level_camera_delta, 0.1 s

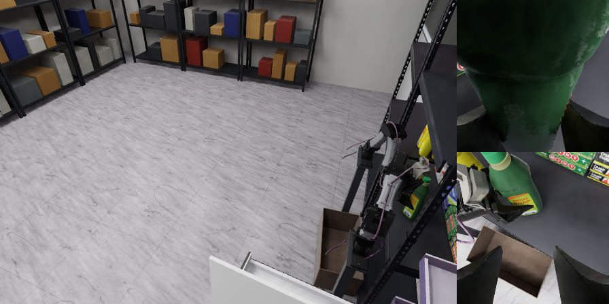R 863 983 992, 85 50 18, 13 14 -98, 56. L 1006 1177 1049, 41 2 -91, -91 1 -41, 54. Camera 1267, 0 61 79, 100 0 0

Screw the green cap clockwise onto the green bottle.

R500499501500500500501 L494500503500504501533
